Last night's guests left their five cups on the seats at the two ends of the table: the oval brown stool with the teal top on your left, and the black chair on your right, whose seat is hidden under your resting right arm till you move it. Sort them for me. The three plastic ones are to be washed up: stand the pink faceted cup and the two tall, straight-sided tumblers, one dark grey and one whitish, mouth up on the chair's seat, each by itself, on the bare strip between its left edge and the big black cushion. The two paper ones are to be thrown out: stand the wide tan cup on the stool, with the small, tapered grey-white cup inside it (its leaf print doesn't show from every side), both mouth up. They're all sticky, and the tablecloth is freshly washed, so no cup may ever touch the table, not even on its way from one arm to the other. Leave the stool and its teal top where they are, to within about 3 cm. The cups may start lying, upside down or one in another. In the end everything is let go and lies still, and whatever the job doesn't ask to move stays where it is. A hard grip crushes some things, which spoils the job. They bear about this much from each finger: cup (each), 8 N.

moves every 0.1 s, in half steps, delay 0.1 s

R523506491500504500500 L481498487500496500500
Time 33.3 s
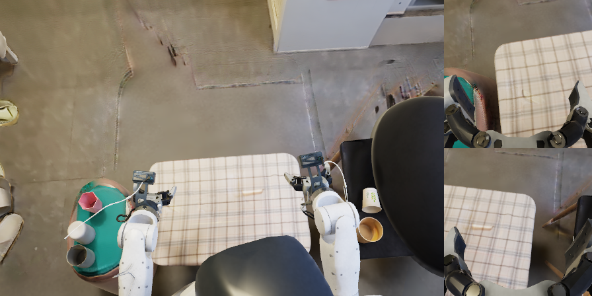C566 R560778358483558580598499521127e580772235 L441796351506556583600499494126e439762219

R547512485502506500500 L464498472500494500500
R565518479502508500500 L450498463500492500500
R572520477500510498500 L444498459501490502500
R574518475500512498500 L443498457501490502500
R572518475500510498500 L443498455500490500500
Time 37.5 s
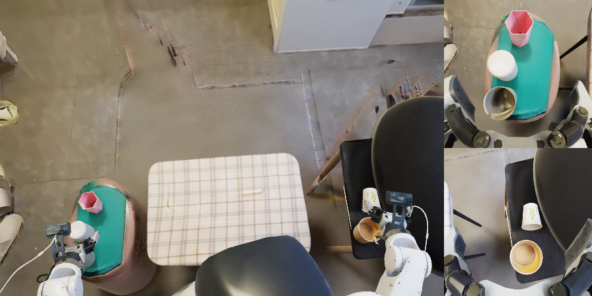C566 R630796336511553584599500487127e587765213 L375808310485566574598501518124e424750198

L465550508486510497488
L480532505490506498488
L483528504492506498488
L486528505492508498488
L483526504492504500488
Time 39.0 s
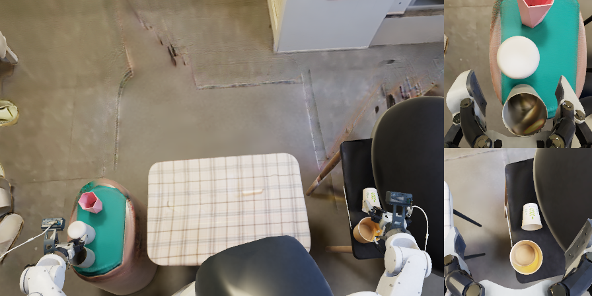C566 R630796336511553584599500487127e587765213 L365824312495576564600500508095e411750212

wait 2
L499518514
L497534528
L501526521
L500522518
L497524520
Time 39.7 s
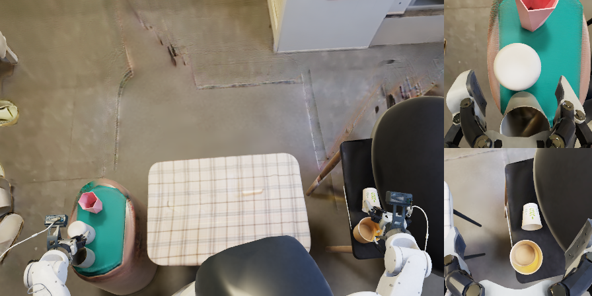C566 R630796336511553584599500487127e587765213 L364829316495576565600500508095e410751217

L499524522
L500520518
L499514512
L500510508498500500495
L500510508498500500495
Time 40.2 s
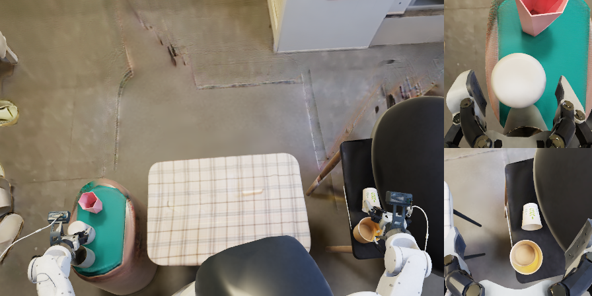C566 R630796336511553584599500487127e587765213 L364834320495576564600500508093e410752223

L500512510500500500495
L500512510500500500495
L500512510500500500495
L500506508500500500495
L501504502500500500495
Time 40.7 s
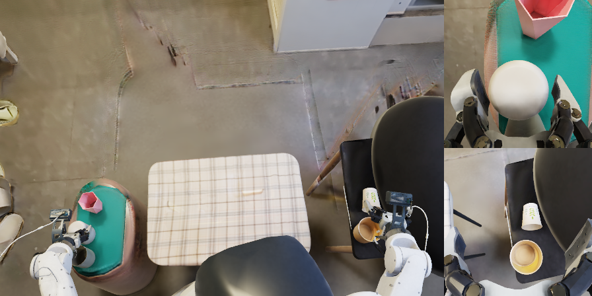C566 R630796336511553584599500487127e587765213 L364836322495577564600500508084e410752226

L500500500500500500495
L500500500500500500495
L500500500500500500495
L500500500500500500495
L500500500500500500495
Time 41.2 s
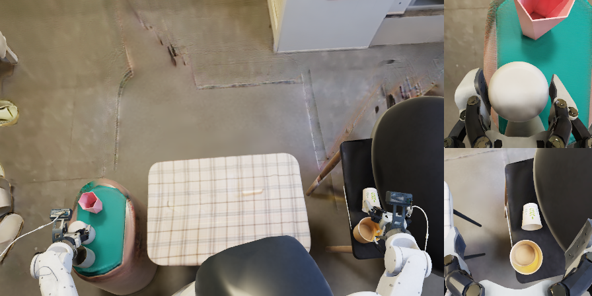C566 R630796336511553584599500487127e587765213 L364836322495577564600500508076e410752227

L500500500500500500495
hold
R481502501500498506500 L502474500500500500495
R461502501503496513500 L504450501500500498508
R447502499504496517500 L527444509502502490500
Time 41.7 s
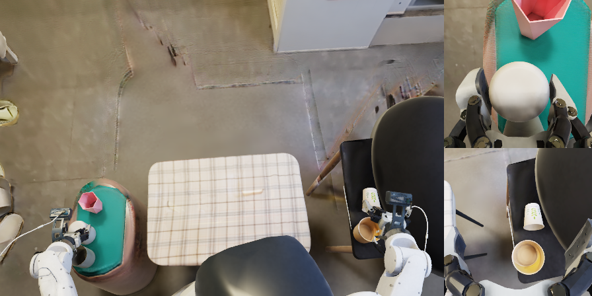C566 R627796337508553585599504488127e586765213 L365832322496577564600499507075e410752225

R441504498505494520500 L549454510502502484500
R438504499505494520500 L561458513501504480500
R463504499501496511500 L537474507501502488500
R461502501503496511495 L537476509503502488500
R449502500504496517495 L556478508501502480500
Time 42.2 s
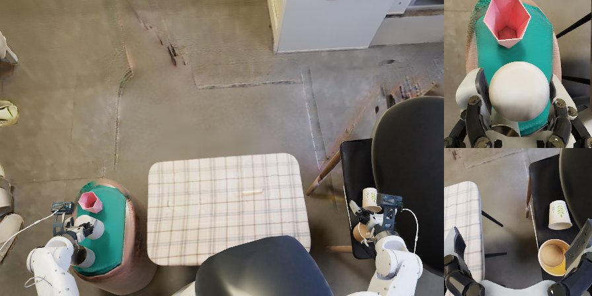C566 R615796336497550587598518493125e582766211 L376823325508576564599485505075e412753222

R436504499505494520495 L567472513501504478500
R459502500503496513495 L541480508501502488500
R459502498503496513495 L543482509501502486500
R449500500504494517495 L557478510501502480500
R438504499505494520495 L565474514501502478500
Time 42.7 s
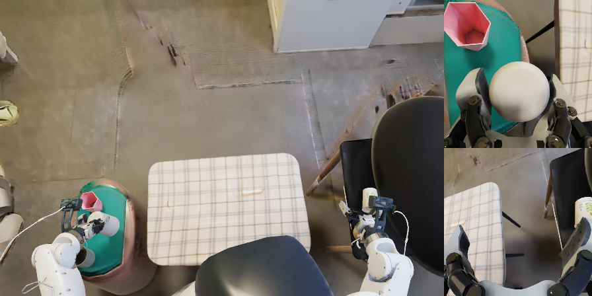C566 R602796336486545588594533498117e577766210 L391817327523573564595468502075e415754221

R459504500503496513495 L541482510501500486500
R457504498503496513495 L543484511501502486500
R447504497504494517495 L559480513501502480500
R438506499503494521495 L568476517501502478500
R461504499503496513495 L545484511499502485500
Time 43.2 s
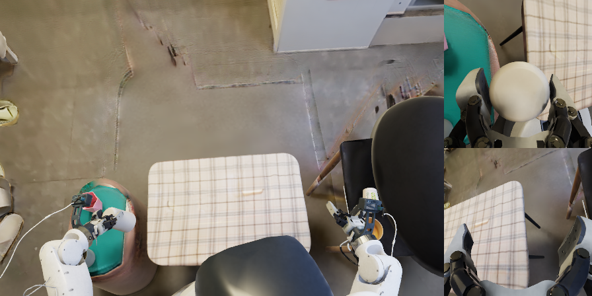C566 R590797336476539589588547503109e573765208 L405812330537567564588452500075e418756222

R459504498503496513495 L545486511500502484500
R449504500503496519495 L559482513501502478500
R438506499505494522495 L570480515502502476500
R459504498503496513495 L545486511499500485500
R459506498501496513495 L547488512499502485500
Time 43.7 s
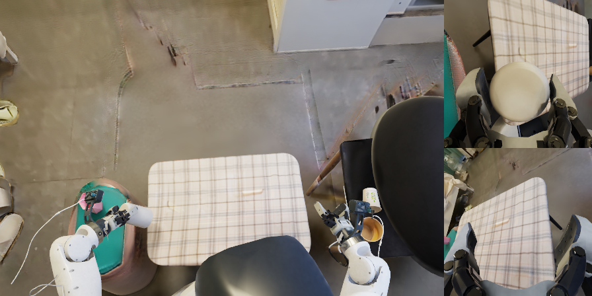C566 R579797335468532589581558509101e569765208 L418808332549560563579438498076e421758224

R447504499504494517500 L561484513501502480500
R436504499505494522500 L573484514500504475500
R459504500502496515500 L547488510500502484500
R459502500503496513500 L545490511500500484500
R449502500504496517500 L561488513499502477500
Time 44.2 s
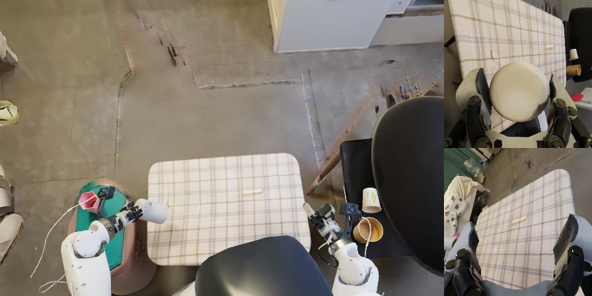C566 R568797335460524588572568514098e565765208 L432804335559551562567426496075e425760226

R438502501505494522500 L573488514500504475500
R460502502503496513500 L545494509499502485500
R460502502503496513500 L547496510500502484500
R446500501506494518500 L561492513499502477500
R436502501505494522500 L575490513500502475500
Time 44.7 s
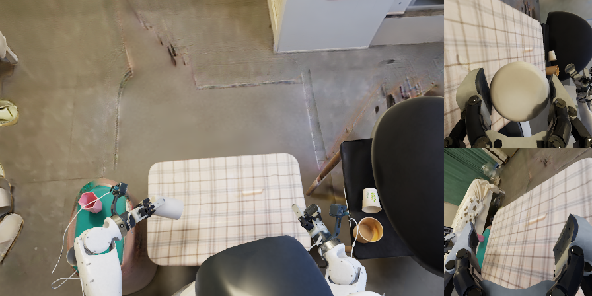C566 R556798334453515587561577520098e562765209 L447802338570538561552415494075e430762228

R460500502502496515500 L545494509500502484500
R460500502503496513500 L545496509500502484500e508502510
R446500501506494518500e503502503 L559494513501502480500e513504514
R434502500505494522500e505502505 L575496513500504475500
R457504498501494513500 L549496510500502484500
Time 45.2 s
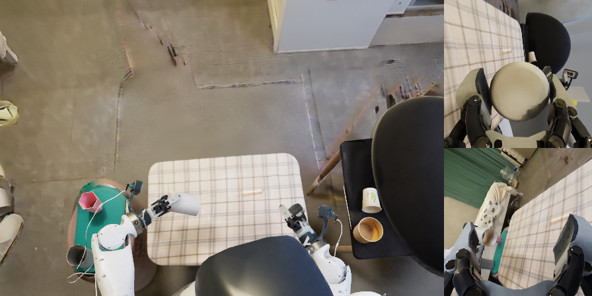C566 R544798334449504586547585525098e561766210 L462800340577525559536407492076e435763232

R459500500503496513500 L547496510500502484500
R448500502506494518500 L561494513501504478500
R436502501505494522500e502508515 L577496513500504475500
R460500502503496513500e513506507 L547498510499502485500
R457502500503494511500 L545496509502502484500
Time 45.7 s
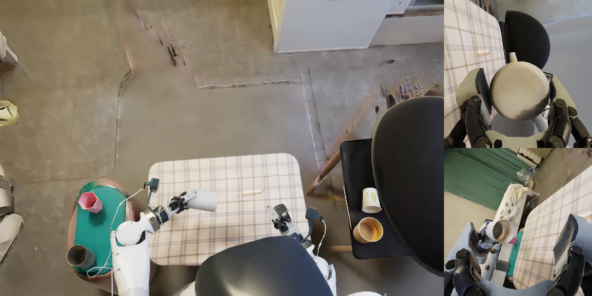C566 R533798334445494584534589529098e560767212 L475800343581512557520402492075e442764237

R448500502506494518500 L558494514501502478500
R440502502503494519500 L571496513500504475500
R458500502503496513500e509506515 L548496508500504484500
R467498502503496511500e516508512 L535498507501502488500
R465500500502494509500 L535496509501502488500
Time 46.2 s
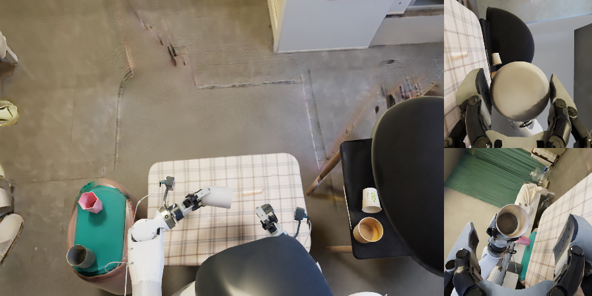C566 R524799334444484581522592533098e561768216 L487799345583498556505401490076e447764243

R467500500502496509500 L537498507499502487500
R475498502502498509500 L530496505500502490500
R479498503502498507500e512506511 L524498504500502492500
R481496501503498505500e518506511 L517498504
R482498500501496504500 L516498504501500496500
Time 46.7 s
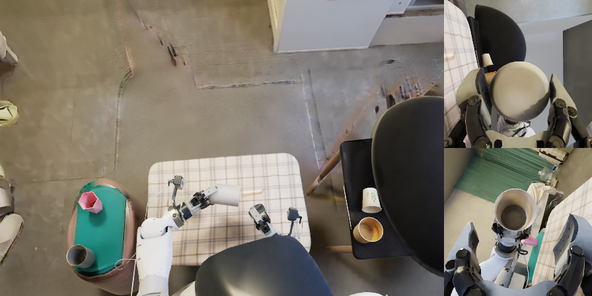C566 R519799333444479580515592535098e562769218 L494798346583492555497400491075e450763247

R484498500 L516496504501500494500
R485498502501498504500 L517498504500500494500
R485498501 L517498504500502494500e496498509
R487496501e517504508 L512496503e492498506
R493496502e519504507 L504500499
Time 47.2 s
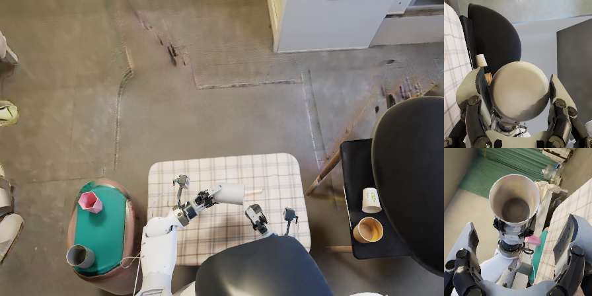C566 R516799333444477580512593535098e563770220 L497798347583488554492401491076e450763249

R494498500
R496498501
R496498501
R496498501
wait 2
R488494516
R478490530
R482488524
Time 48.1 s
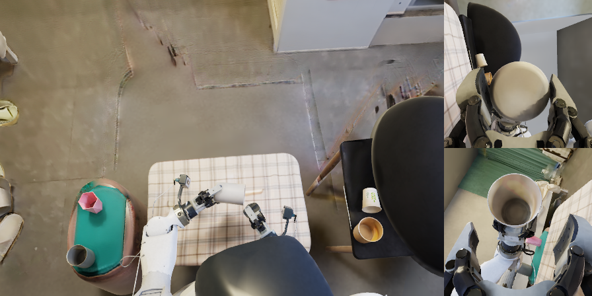C566 R514798336443478579513593535098e564771221 L497798347583488554492401490076e450763249

R485490519e508506518
R485494519e512506519
R484492517502496500500
R486494513
R491498510
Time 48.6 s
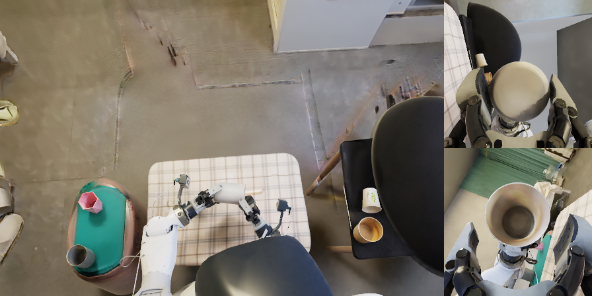C566 R510796341442476578511593536098e564772226 L497798347583488554492401490076e450763249

R492498508500500500495
R491496510500500500495
R491496512500500500495e510502511
R491496512500500500495e512504511
R492498506500500500495
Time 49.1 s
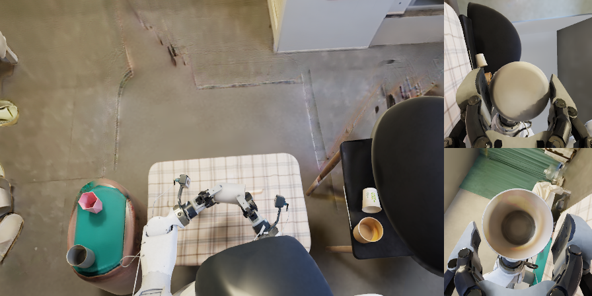C566 R508795343442477578512592536091e565772228 L497798347583488554492401490076e450763249

R498500501500500500495
R500502500500500500495
R500500500500500500495
R500500500500500500495
R500500500500500500495
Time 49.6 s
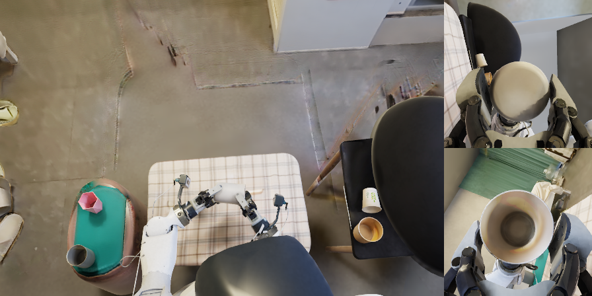C566 R508795344442477578512593536083e565772229 L497798347583488554492401490076e450763249

R500500500500500500495
R500498500500500500495
R500500500500500500495
R500500500500500500495
hold
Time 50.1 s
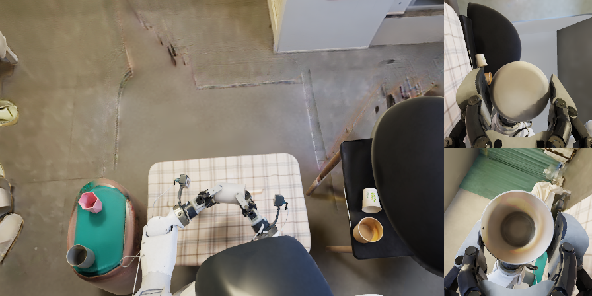C566 R508795344442477578512593536077e565772229 L497798347583488554492401490076e450763249

hold
R500500500500500500495 L500500500500500500520
R500500500500500500508 L500500500500500500520
L500502500500500500513
hold
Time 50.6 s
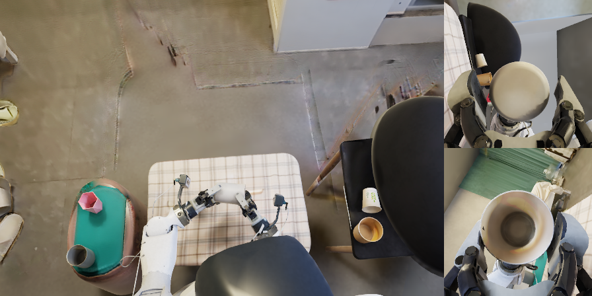C566 R508795344442477578512593536077e566772228 L497798347583488554492401490094e450763249

hold
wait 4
R527504507496504493500 L485500492
R552506513492506484500 L471504483
R572504516491508479500 L461506474
R574504518493510480500 L460504471
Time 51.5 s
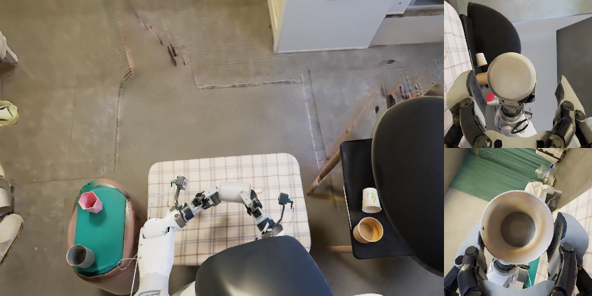C566 R516797346443487581522593530077e569772226 L493798344583488554492401490095e448763247

R574504518493510480500 L459502473
R551502511493506486500 L472502481
R553500511495506486500 L472496481
R562504515492508484500 L467486477e467502465
R576504519491510479500 L459484473e461500459
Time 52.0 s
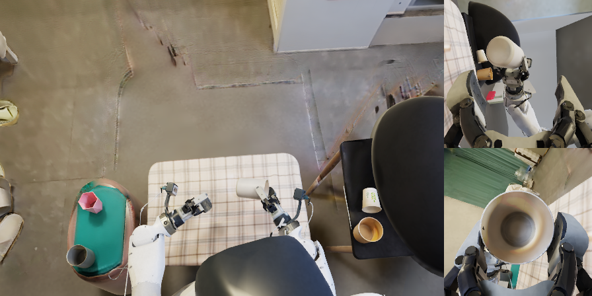C566 R531799350448501586538590521077e575771223 L483796339583487555491401489095e444764241

R550500513495506486500 L477494476
R552502513495506486500 L493500488
R564508516490508481500 L501500496
R576504519491510479500
R550500513495506486500 Le483498494
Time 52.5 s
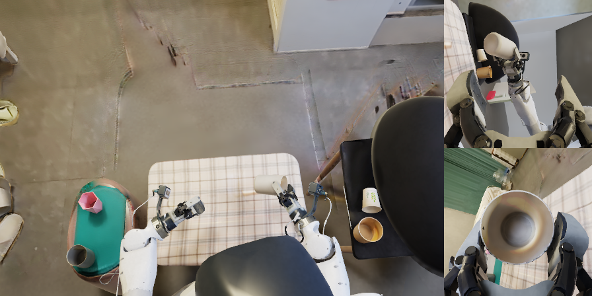C566 R546801355456516588552584511077e581770223 L480795337583488554492401489095e440764237

R550504513495506486500 Le481498495
R562510515490508481500 L503504495
R575508521491508479500
R551498517495506486500
R552502515496506484500e508500510
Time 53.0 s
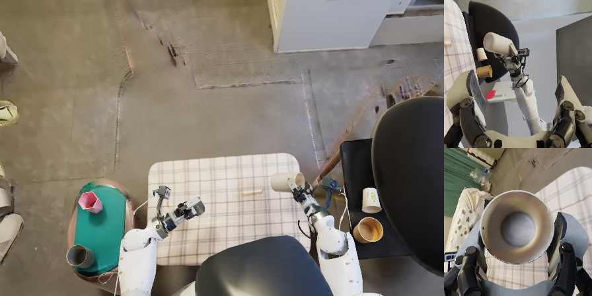C566 R560804358464528589564577502077e586770224 L481795336583488554492401490095e438763237

R560508517492508482500
R575508523493510480500
R551502517495506486500 Le486498499
R552508515493506486500 Le484498498
R562516517492508482500 L503502497
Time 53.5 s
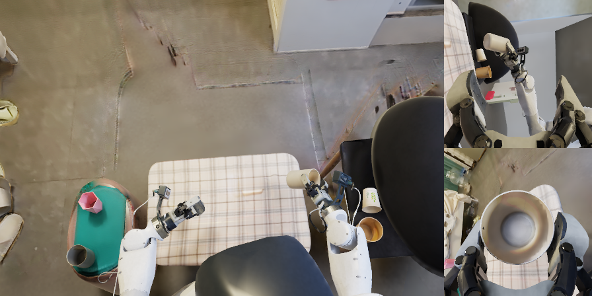C566 R573807362474539588575566493077e589769228 L480795336583488554492401491095e437763236

R575516521493510480500
R552510515493506488500
R550512514493506488500
R562516517492508482500
R571520520491508479500
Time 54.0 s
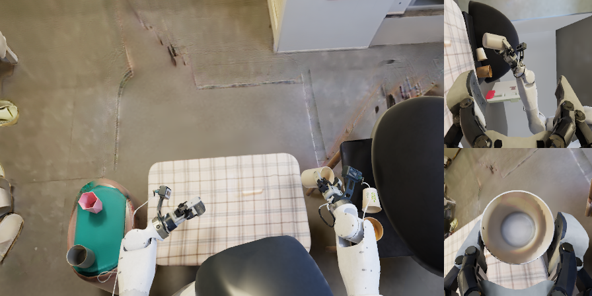C566 R589812366487549586583553483077e594769232 L481795336583488554492401490095e436763236

R548512514495506486500
R548514514495506488500
R560522517492508484500
R571522520491508479500
R546514514493504486500
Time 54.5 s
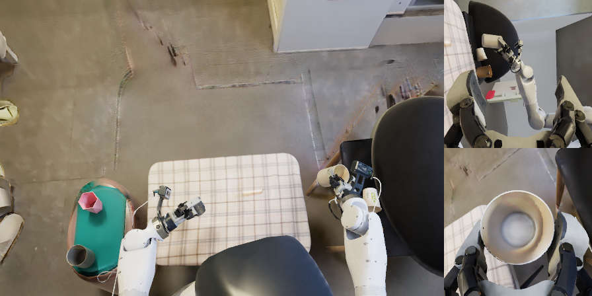C566 R604817369500556583589538474077e598768239 L481795336583488554492401490095e436763236

R546516514493506488500e502500525
R558522516492508484500e502500533
R569524519492510482500
R548516514495506488500
R548516514493506488500
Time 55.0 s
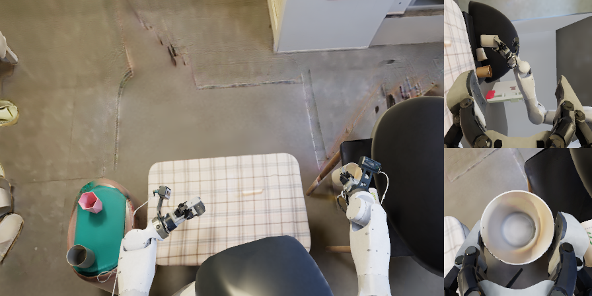C566 R617823373512561579591525467077e600767246 L481795336583488554492401490095e436763236

R560522517492508484500
R566522518492508482500 Le490498500
R546516514493506486500 Le490498500
R538512512495504488500
R536512513496504491500
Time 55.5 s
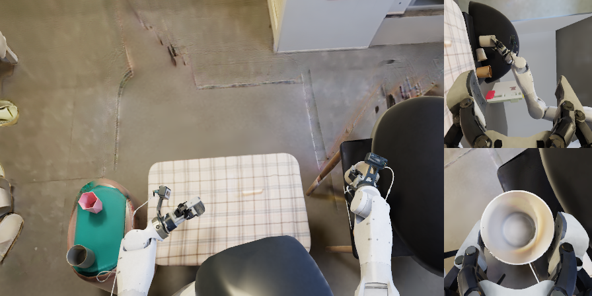C566 R629828376524564573591510461077e601765254 L481796336583488554492401490095e435763236

R536510511496504491500
R529508509496504493500
R523506508498504493500
R519504507497502495500
R516504504497502495500
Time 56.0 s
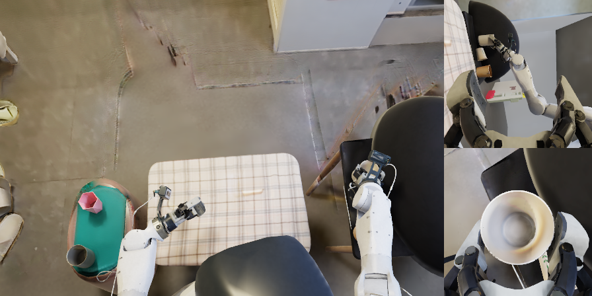C566 R636831378530564570591503458077e601764259 L481795336583488554492401491095e435763236

R516502504
R516502504499502496500
R516502504
R511500505
R507500504
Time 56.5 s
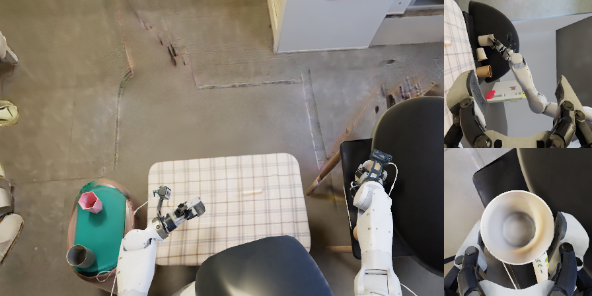C566 R639832378533565569590501457077e601763262 L481795336583488554492401491095e435763236

R503498503
R504498501
R502498500
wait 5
R500516500
R500528500
R497530497498500500500
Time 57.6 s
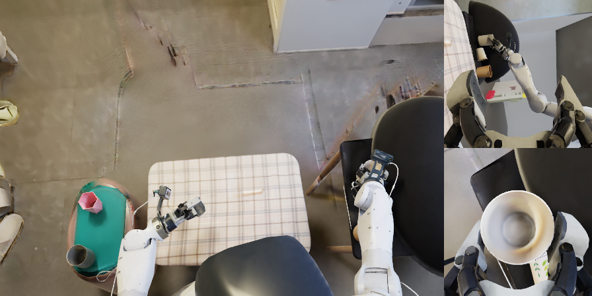C566 R641834379533564569590500457077e601763263 L481795336583488554492401491095e435763236

R492526498
R494522500
R494520500
R496516501
R494512500498500501500
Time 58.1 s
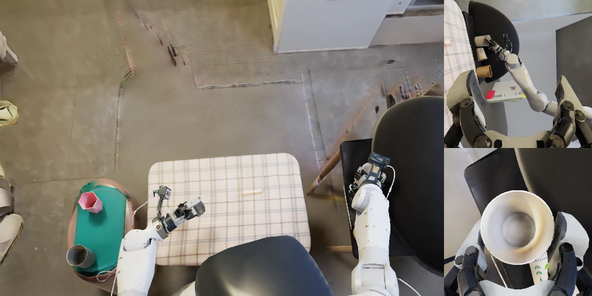C566 R640839378534564569590499457077e599762266 L481795336583488554492401491095e435763236

R494514500
R495514503
R496516501
R496510501
R494504500
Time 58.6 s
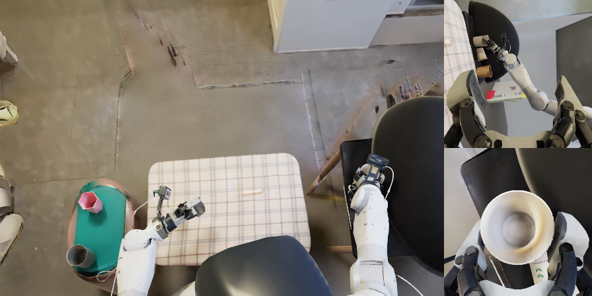C566 R640842378534565568590499457077e599762268 L481795336583488554492401491095e435763236

R493502502
R493502502
R496502501
R496502501
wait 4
R500500500500500500520
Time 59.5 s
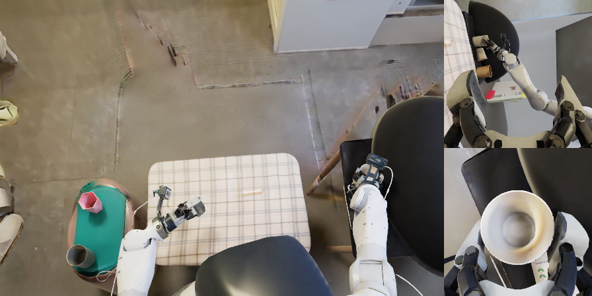C566 R640842378533565568590499457077e598762268 L481795336583488554492401491095e435763236

R500500500500500500520
R500500500500500500513
hold
hold
hold
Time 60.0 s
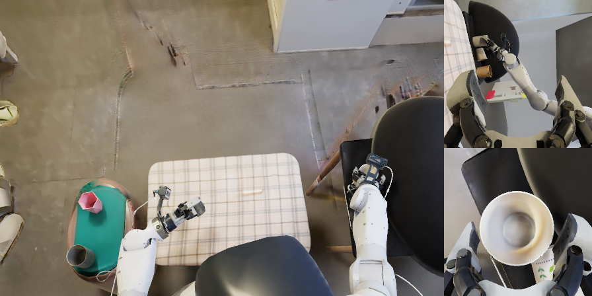C566 R640842378533565568590499457096e599763265 L481795336583488554492401490095e435763236

hold
R490484481
R482466463
R485464443504500499500
R492466434507500496500
R493472428507500496500
R497482454
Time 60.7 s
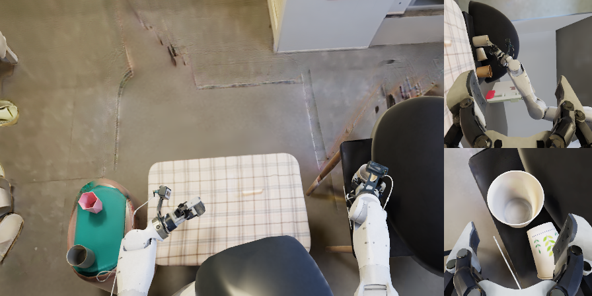C566 R635834366534562571590500457096e601766248 L481795336583488554492401490095e435763236

R499484452505500495512
R498478440508500494512
R497482423507500496507
R497490448
R498490448507500498500
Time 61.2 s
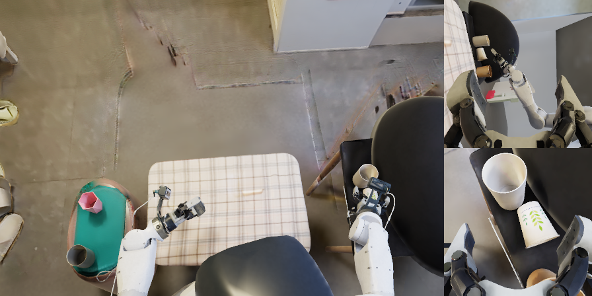C566 R634831353536557574590499457107e602765231 L481795336583488554492401490095e435763236

R497482439510500494500
R495488422508500494500
R498492448505502497500
R498494448507502496500
R495490437514500493500
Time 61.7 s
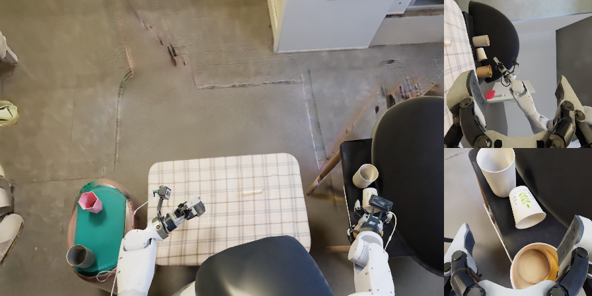C566 R633826340538548579590499457107e599762217 L481795336583488554492401490095e435763236

R493498420512500495500
R497502446
R494508449508500494500e469494466
R490510442517500490500e459496465
R489530421516502494500
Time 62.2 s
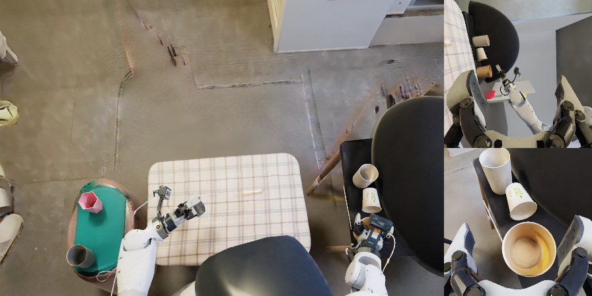C566 R630826325541535584590499457107e593760207 L481795336583488554492401490095e435763236

R495522447507502496500
R492536459508502494500
R487542460516500492500
R483562451514500495500
R492544467510500494500
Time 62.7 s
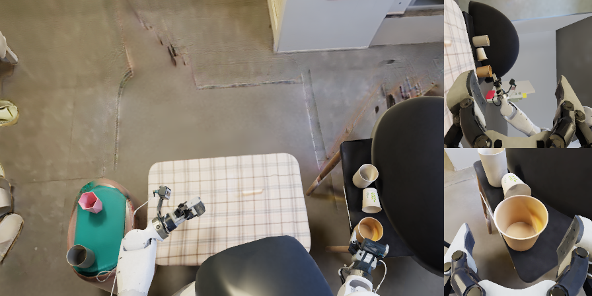C566 R628834313542521588590500457107e587761205 L481795336583488554492401490095e435763236

R496540484
R499538496
R499536496
R499528498
R500522498
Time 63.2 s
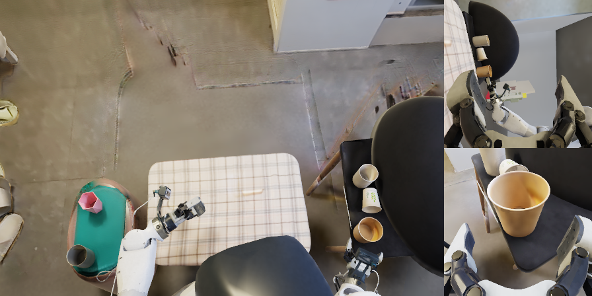C566 R627843310543519588590499457107e585765211 L481795336583488554492401490095e435763236

R500518500502500499500
R500516500
R500516500
R500514498
R500514498
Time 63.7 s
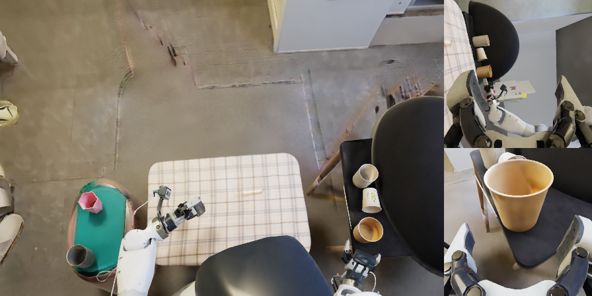C566 R627847310543518589590499457107e584767216 L481795336583488554492401490095e435763236

R502508500
hold
hold
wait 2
R511506521
R520510542
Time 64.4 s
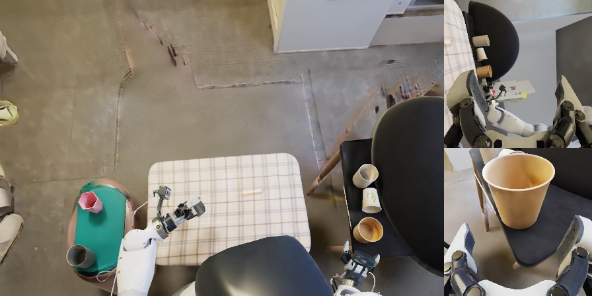C566 R627849311543518589590499457107e584768219 L481795336583488554492401490095e435763236

R516504535
R516504529
R514510526
R517506533
R512504528
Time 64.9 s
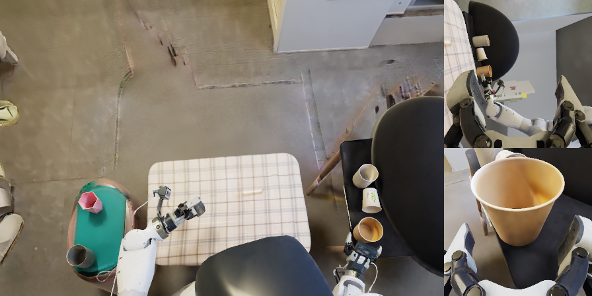C566 R631851319543518589590499457107e586770227 L481795336583488554492401490095e435763236

R508502516
R507502512500500500495
R507502512500500500495
R507502514500500500495
R507502514500500500495
